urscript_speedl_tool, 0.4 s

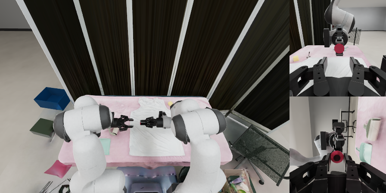R -4 879 550, -100 0 -1, 0 100 0, 26. L -92 888 550, 100 8 4, 4 1 -100, 47. Camera 1085, 1 73 69, 100 -1 0

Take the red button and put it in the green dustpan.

speedl(in_tool([0.000, 0.000, 0.000, 0.00, 0.00, 0.00]), a=5) # right
rq_move(254) # right
speedl(in_tool([0.005, -0.008, 0.023, 0.00, 0.09, 0.00]), a=5) # left
rq_move(115) # left
